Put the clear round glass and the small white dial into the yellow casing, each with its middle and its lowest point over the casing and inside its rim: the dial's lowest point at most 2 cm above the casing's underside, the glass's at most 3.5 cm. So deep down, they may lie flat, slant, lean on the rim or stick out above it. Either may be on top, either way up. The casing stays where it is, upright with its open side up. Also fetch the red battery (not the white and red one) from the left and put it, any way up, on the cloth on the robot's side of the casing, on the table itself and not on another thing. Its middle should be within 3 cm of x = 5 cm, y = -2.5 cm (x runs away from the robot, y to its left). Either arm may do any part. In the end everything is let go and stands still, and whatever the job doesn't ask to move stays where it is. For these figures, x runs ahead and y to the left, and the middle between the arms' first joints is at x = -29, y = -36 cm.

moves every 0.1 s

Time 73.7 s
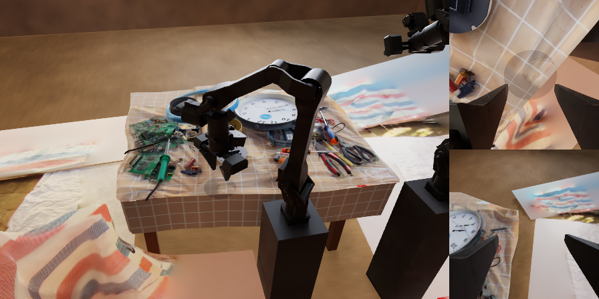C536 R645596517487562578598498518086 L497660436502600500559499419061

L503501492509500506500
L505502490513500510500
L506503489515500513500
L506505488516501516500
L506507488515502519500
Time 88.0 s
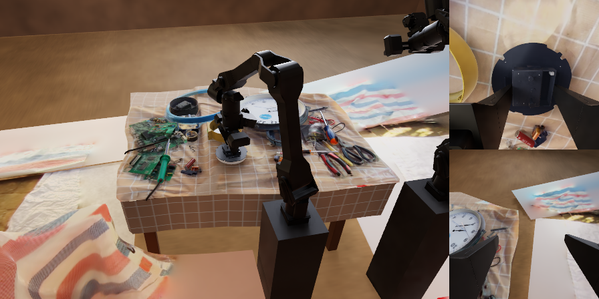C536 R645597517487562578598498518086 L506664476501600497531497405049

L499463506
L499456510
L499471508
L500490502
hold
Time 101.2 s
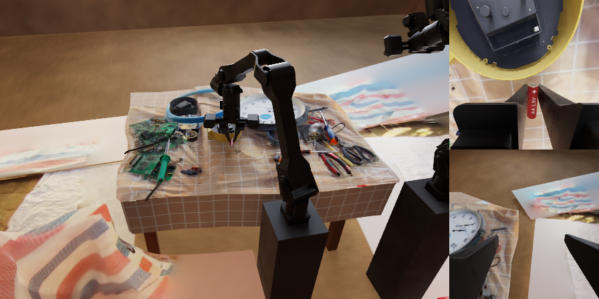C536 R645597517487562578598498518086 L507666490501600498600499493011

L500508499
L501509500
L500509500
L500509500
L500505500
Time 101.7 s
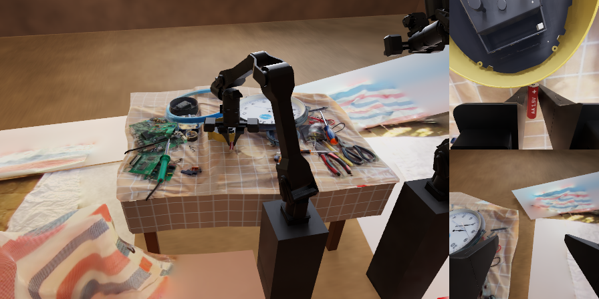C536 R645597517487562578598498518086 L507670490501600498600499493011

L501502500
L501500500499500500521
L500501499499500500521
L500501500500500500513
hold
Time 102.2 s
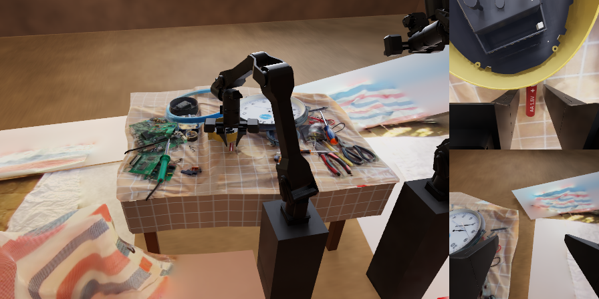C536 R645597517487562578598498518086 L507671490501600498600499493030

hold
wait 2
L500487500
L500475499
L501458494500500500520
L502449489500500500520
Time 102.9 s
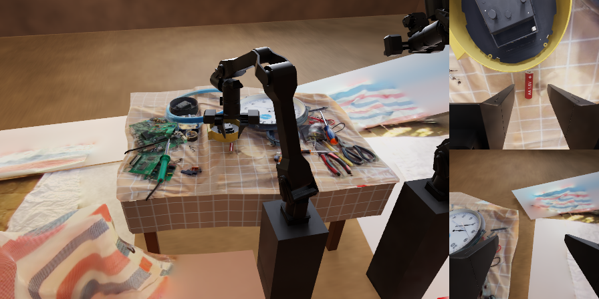C536 R645597517487562578598498518086 L507659489501600498600499493048

L502466492500500500508
L500489497
hold
hold
hold
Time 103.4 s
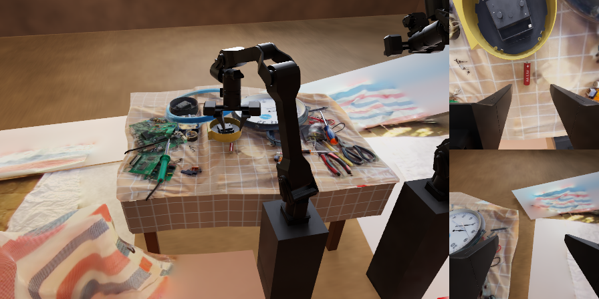C536 R645597517487562578598498518086 L508653487501600498600498493049

hold
hold
hold
hold
hold
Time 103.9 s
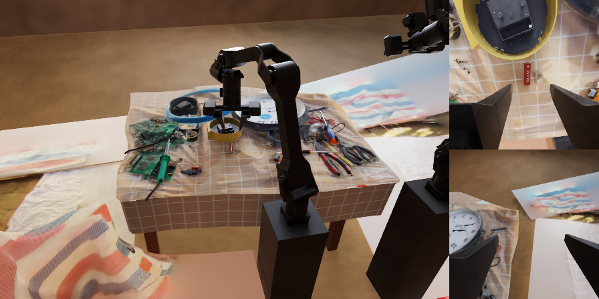C536 R645597517487562578598498518086 L507653487501600498600498493049

hold
hold
hold
hold
hold
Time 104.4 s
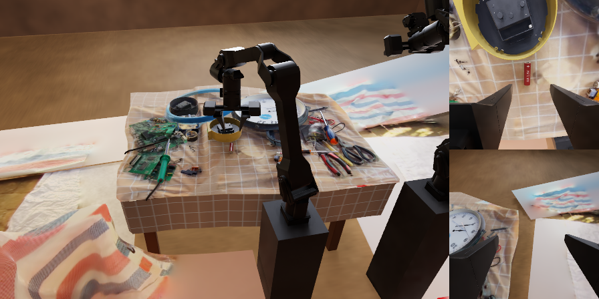C536 R645597517487562578598498518086 L507653487501600498600498493049

done
